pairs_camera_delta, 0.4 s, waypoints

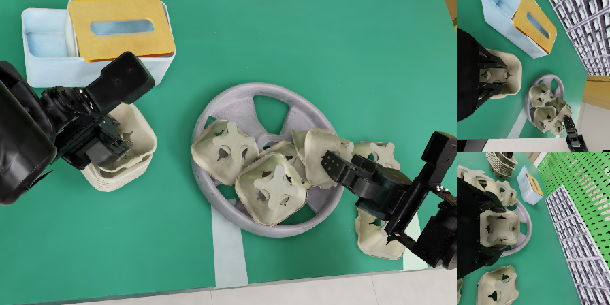R 191 11 991, -57 -51 65, 72 7 69, 76. L -168 -22 863, 24 3 97, 57 80 -17, 32. Camera 887, 33 -41 -85

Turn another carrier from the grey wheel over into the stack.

R: position x=+0 y=+0 z=+1 rotation rx=+0.0 ry=-0.1 rz=+0.0 grip=-29 | L: position x=-4 y=+8 z=+11 rotation rx=-0.1 ry=+0.0 rz=+0.0 grip=-18
